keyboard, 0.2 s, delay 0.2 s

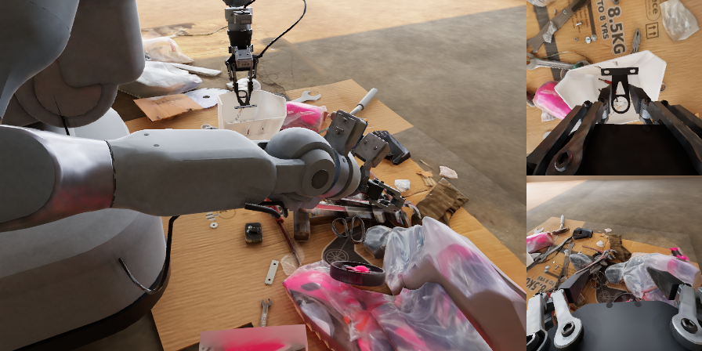R 224 499 637, 59 59 55, 67 2 -74, 101. L -51 560 1139, 5 98 -20, -98 1 -21, 30. Camera 718, 1 59 81, 100 -1 0

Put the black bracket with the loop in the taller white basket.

L> d3 f25 w8 i1 e1 x30
